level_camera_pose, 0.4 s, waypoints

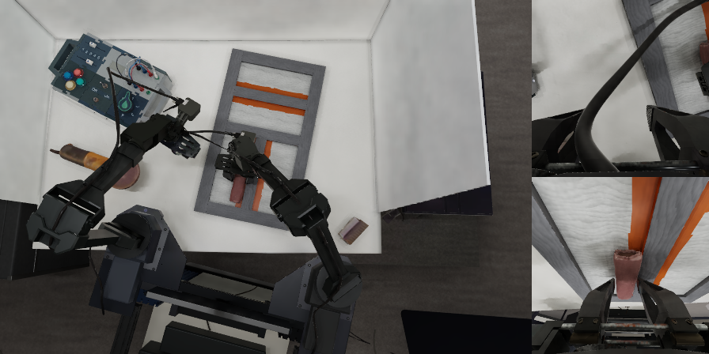R -85 1167 173, -8 94 -33, 98 1 -21, 38. L -252 1048 256, -1 100 -1, 84 0 -54, 56. Camera 1202, 0 99 16, 100 0 0
R479792293492594467598501479038 L437762314499600499584500446056

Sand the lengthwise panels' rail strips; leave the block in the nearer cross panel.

R477791288493594466598500480000 L437762314499600498584500446057
